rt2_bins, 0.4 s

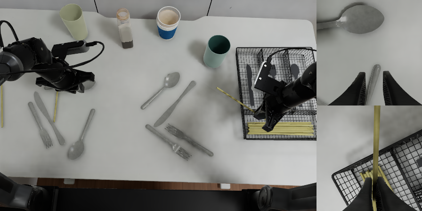R 246 -307 92, -7 27 -96, 87 -45 -19, 3. L 313 227 96, 3 -23 -97, 1 -97 23, 18. Camera -1 -1 845, 33 -1 -94, 1 -100 2

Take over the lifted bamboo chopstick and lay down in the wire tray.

0 129 90 126 113 134 172 255 133 160 121 152 128 129 212
